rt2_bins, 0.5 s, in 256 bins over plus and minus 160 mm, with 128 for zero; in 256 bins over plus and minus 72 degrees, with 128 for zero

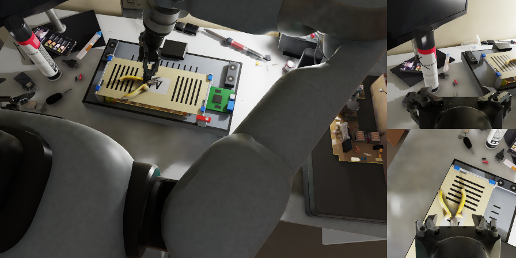R 412 16 173, -12 33 -94, 93 36 1, 73. L 304 330 182, 79 -25 -56, -28 -96 2, 102. Camera -36 -206 865, 39 7 -92, 17 -99 0

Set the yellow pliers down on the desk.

0 127 133 114 128 128 135 75 128 128 128 128 128 128 0
